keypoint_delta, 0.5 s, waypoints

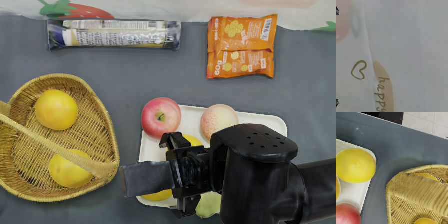R 2 795 2, -34 94 -8, -17 2 99, 107. L -329 638 278, 26 30 92, 96 2 -28, 107. Camera 912, 0 99 16, 100 0 0

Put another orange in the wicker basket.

R485554488499503508501499499
